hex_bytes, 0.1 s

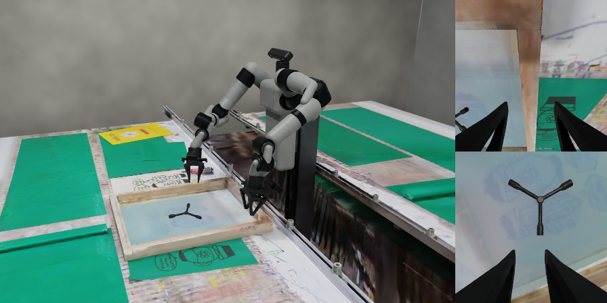R -139 702 1578, -2 89 -45, -100 -1 4, 33. L 80 712 1343, -19 98 -7, 36 0 -93, 50. Camera 818, 0 34 94, 100 0 0

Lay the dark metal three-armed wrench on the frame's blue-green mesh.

done
